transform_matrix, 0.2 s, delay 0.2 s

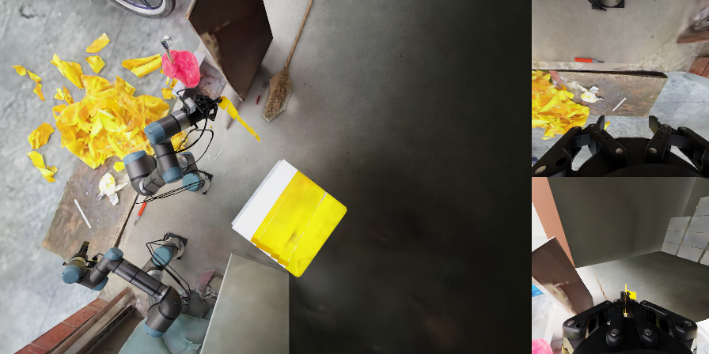R -152 -660 1035, -44 -77 -46, -87 49 2, 4. L 375 314 612, 46 2 -89, -2 100 1, 88. Camera -464 -387 2109, 1 -4 -100, -94 -35 0
right matrix: -0.213 -0.871 -0.443 -0.152 -0.410 0.491 -0.768 -0.660 0.887 0.018 -0.462 1.035; gripper: 0.004
left matrix: -0.889 -0.023 0.456 0.375 -0.015 1.000 0.022 0.314 -0.457 0.013 -0.890 0.612; gripper: 0.088

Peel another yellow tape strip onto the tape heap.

right matrix: -0.053 -0.990 -0.132 0.008 -0.606 0.136 -0.784 -0.657 0.794 0.039 -0.607 0.964; gripper: 0.000
